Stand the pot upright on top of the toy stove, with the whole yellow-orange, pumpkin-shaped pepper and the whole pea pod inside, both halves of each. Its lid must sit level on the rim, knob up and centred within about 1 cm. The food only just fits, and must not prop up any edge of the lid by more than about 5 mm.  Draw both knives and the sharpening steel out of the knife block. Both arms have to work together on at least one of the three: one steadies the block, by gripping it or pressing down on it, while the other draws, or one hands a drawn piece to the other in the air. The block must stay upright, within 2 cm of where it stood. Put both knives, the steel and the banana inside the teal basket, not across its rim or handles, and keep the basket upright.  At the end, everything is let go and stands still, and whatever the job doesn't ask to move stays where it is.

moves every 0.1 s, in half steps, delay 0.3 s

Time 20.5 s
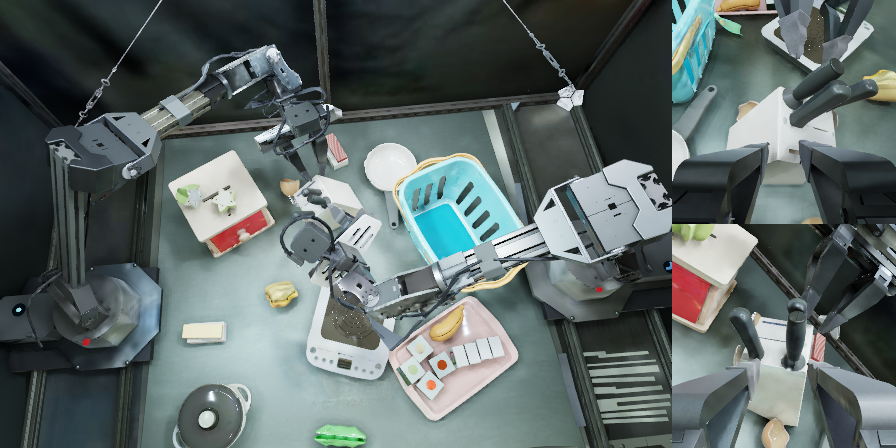C567 R494684336457543579441553439034 L491688354536570438587499550022

R496478501501500507500 L501478499
R494478500501500507500 L501482499
R494478500501502507500 L500484500
R496478501501502507500 L500484500
R496478501501500507500 L501486499
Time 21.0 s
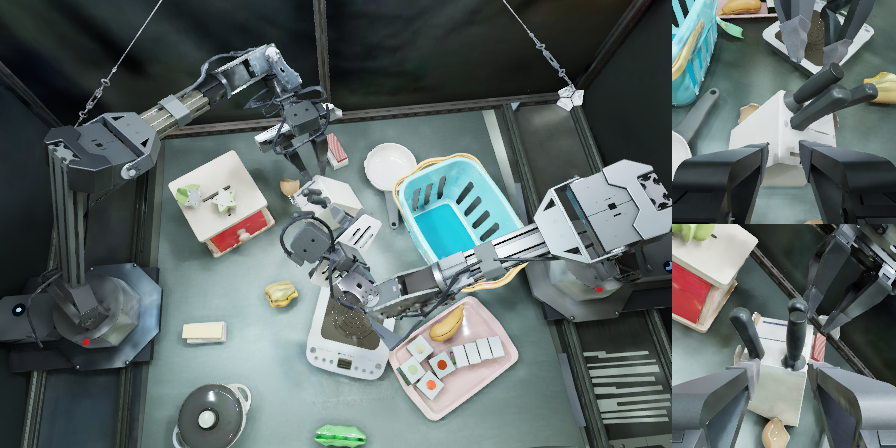C567 R494684336457543579441553439034 L492687354537570438586499550022

R494478500501500507500 L501484499
R494478500501502507500 L501484499
R496478501501502507500 L501488499
R496478501501500507500 L500494500
R494478500501500507500
R494478500501502507500
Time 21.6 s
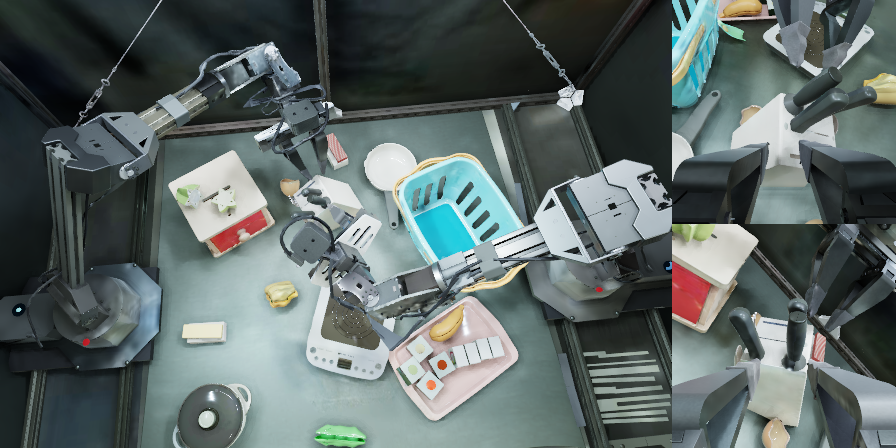C567 R494684336457543579441553439034 L492686354537570439587497550022

R496478501501502507500
R496478501501500507500
R494478500501500507500
R494478500501502507500
R496478501501502507500
R496478501501500507500
R494478500501500507500
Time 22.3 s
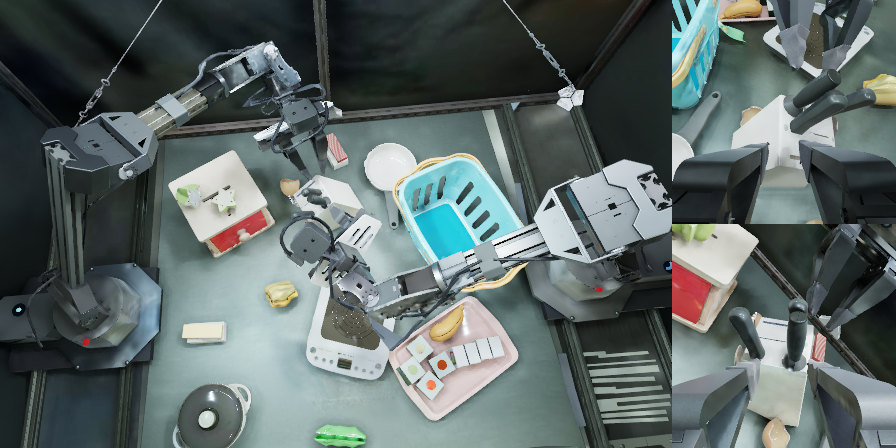C567 R494684336457543579441553439034 L492686354537570439587497550022

R494478500501502507500
R496478501501502507500
R496478501501500507500
R494478500501500507500
R494478500501502507500
R496478501501502507500
